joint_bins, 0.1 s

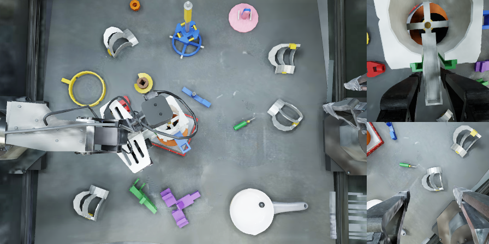R joints -23 -52 43 0 71 30, 72 -288 242, 19 40 -89, 64 -74 -20, 60. L joints 0 -2 28 1 47 -34, -5 97 123, 1 -29 -96, -85 -51 15, 23. Camera -4 6 721, 6 0 -100, 0 -100 0

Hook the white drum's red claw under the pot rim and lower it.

128 128 128 128 128 128 255 128 128 129 128 127 128 0
